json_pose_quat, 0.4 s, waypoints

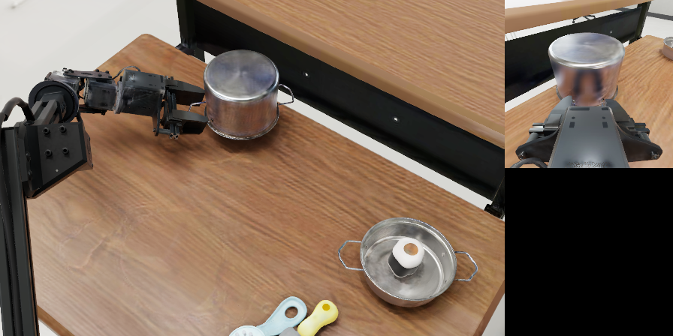R 418 227 42, 66 -66 -35, -70 -71 1, 37. Camera 24 -156 613, 50 37 -78, 60 -80 0
{"arm": {"position": [0.418, 0.227, 0.042], "rotation": [0.220, 0.762, -0.311, 0.525], "gripper": 0.037}}

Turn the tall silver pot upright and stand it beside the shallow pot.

{"arm": {"position": [0.414, 0.218, 0.063], "rotation": [0.307, 0.816, -0.210, 0.442], "gripper": 0.020}}
